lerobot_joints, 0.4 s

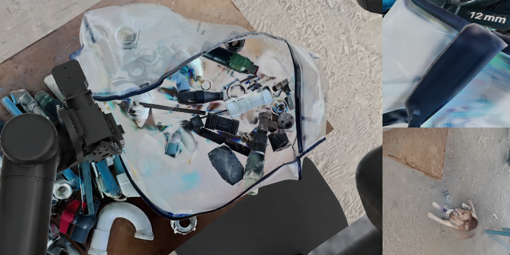R joints 23 -11 -31 -155 1 72 47, 366 -326 241, 78 24 -58, 28 -96 -2, 105. L joints -40 49 -52 -92 135 62 82, 372 257 71, 1 8 -100, -10 -99 -8, 23. Camera 164 182 970, 17 -11 -98, -54 -84 0
{"right_j1.pos": 23.1, "right_j2.pos": -11.4, "right_j3.pos": -31.2, "right_j4.pos": -154.9, "right_j5.pos": 0.6, "right_j6.pos": 71.9, "right_j7.pos": 47.1, "right_grip.pos": 100, "left_j1.pos": -40.5, "left_j2.pos": 48.5, "left_j3.pos": -51.9, "left_j4.pos": -91.5, "left_j5.pos": 134.9, "left_j6.pos": 62.3, "left_j7.pos": 81.7, "left_grip.pos": 22}

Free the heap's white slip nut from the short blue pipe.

{"right_j1.pos": 23.1, "right_j2.pos": -11.4, "right_j3.pos": -31.2, "right_j4.pos": -154.9, "right_j5.pos": 0.6, "right_j6.pos": 71.9, "right_j7.pos": 47.1, "right_grip.pos": 100, "left_j1.pos": -44.8, "left_j2.pos": 50.4, "left_j3.pos": -58.8, "left_j4.pos": -92.2, "left_j5.pos": 134.8, "left_j6.pos": 59.0, "left_j7.pos": 78.2, "left_grip.pos": 10}
